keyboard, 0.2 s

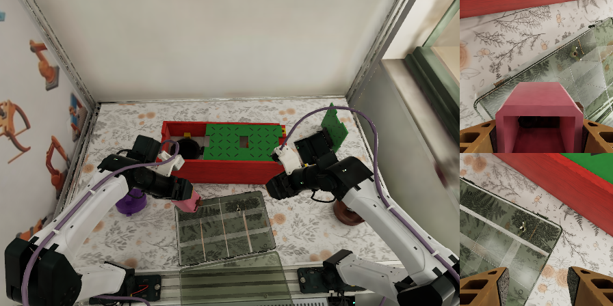R 137 680 336, -48 83 28, 77 25 59, 44. L -136 732 328, 53 84 10, 83 -50 -25, 54. Camera 879, 1 84 54, 100 -1 0

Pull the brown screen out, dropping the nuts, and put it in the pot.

R> a23 f7 s7 k3 e4 j5 L> x41
